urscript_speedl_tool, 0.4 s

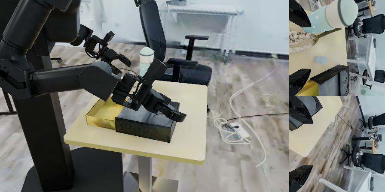R 122 533 752, 76 56 32, 40 -1 -92, 105. L -93 620 1248, 79 52 -33, -37 -1 -93, 105. Camera 749, 0 53 85, 100 0 0

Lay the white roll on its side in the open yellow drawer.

speedl(in_tool([0.000, 0.000, 0.000, 0.00, 0.00, 0.00]), a=5) # right
rq_move(0) # right
speedl(in_tool([0.013, 0.074, 0.070, -0.02, 0.08, 0.04]), a=5) # left
rq_move(0) # left
